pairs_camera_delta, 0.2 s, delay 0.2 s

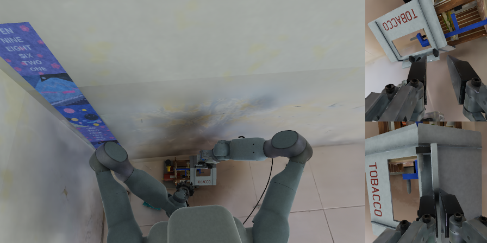R 124 260 1404, -25 40 88, -2 -91 41, 6. L 35 330 1274, 23 -11 97, -91 -38 17, 22. Camera 1572, -1 -41 -91

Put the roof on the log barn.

R: position x=-10 y=+0 z=+0 rotation rx=+0.0 ry=+0.0 rz=-0.1 grip=-6 | L: position x=+0 y=+0 z=+0 grip=-1
